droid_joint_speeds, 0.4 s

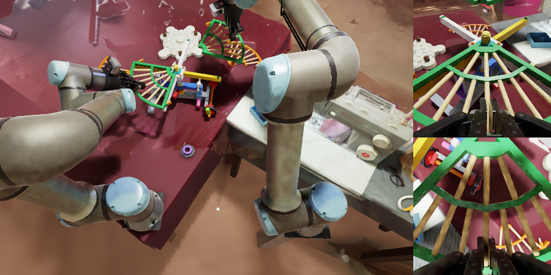R joints 103 -60 63 -94 -93 79, 661 -27 249, 2 -5 -100, 91 42 0, 8. L joints 100 -93 135 -158 -132 -122, 443 330 193, 42 -61 -67, -84 -55 -3, 8. Camera -198 44 975, 47 3 -88, 3 -100 -1

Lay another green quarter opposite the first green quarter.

[0.23, -0.01, 0.02, -0.03, -0.01, 0.01, 1.00, 0.00, 0.00, 0.00, 0.00, 0.00, 0.00, 1.00]
